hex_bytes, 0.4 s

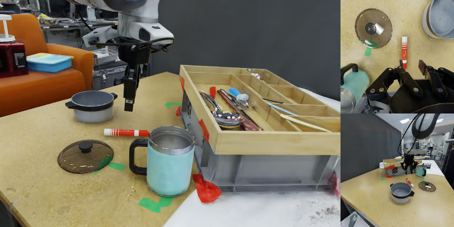R -87 248 564, -9 100 1, -6 -2 100, 44. Camera 344, 3 43 90, 100 -8 0

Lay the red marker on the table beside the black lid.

8087FA7C48008008007FA
